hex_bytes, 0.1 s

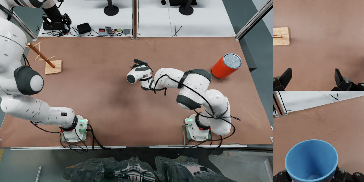R 68 1040 677, 30 63 71, 92 -1 -38, 75. L -489 644 712, -4 100 4, 99 4 10, 88. Camera 1167, 1 93 38, 100 -1 0

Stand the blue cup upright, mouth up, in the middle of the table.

7DC7847B07E186C8119DD800800800800800800021
